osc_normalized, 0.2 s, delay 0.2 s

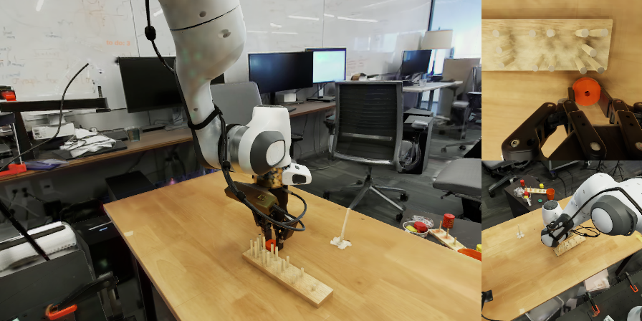R 601 155 12, 1 0 -100, -12 99 0, 37. Camera 191 -331 442, 53 79 -31, 82 -57 -5

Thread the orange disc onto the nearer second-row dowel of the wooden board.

[0.001, -0.001, 0.008, 0.002, -0.001, -0.005, 1.00]
